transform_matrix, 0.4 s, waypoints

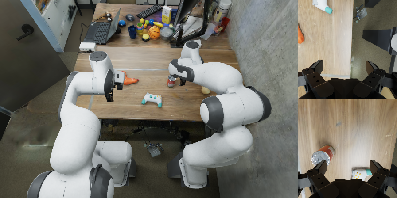R 521 -172 213, 1 1 -100, -100 -3 -1, 85. L 334 258 332, 3 2 -100, -100 1 -3, 85. Camera -125 44 1156, 46 0 -89, 1 -100 1
right matrix: 0.029 -1.000 0.008 0.521 -1.000 -0.029 0.009 -0.172 -0.009 -0.008 -1.000 0.213; gripper: 0.085
left matrix: -0.008 -1.000 0.027 0.334 -1.000 0.008 0.018 0.258 -0.018 -0.027 -0.999 0.332; gripper: 0.085

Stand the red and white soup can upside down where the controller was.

right matrix: 0.021 -1.000 -0.002 0.599 -1.000 -0.021 0.000 -0.143 0.000 0.002 -1.000 0.167
